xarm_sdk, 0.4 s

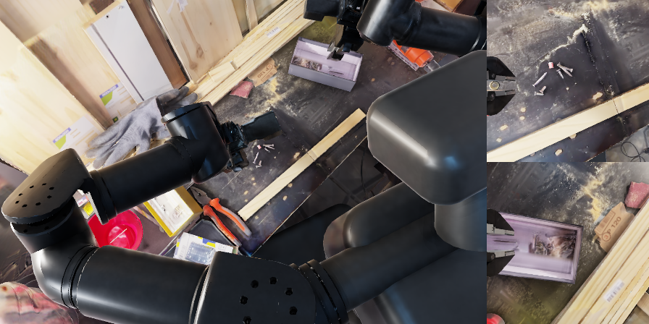R 442 -213 95, 9 13 -99, 82 -57 0, 18. L 296 125 68, -4 -27 -96, -99 11 1, 10. Camera 63 232 956, 24 -12 -96, -44 -90 0
right.set_servo_cartesian([442.3, -212.9, 94.9, -179.9, -9.1, 55.0])
right.set_gripper_position(142)
left.set_servo_cartesian([295.7, 125.3, 68.5, 179.5, -15.9, -96.0])
left.set_gripper_position(83)

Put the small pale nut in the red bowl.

right.set_servo_cartesian([442.4, -213.1, 95.0, -179.9, -9.1, 55.0])
right.set_gripper_position(151)
left.set_servo_cartesian([296.8, 124.1, 71.4, 179.8, -16.0, -96.3])
left.set_gripper_position(0)
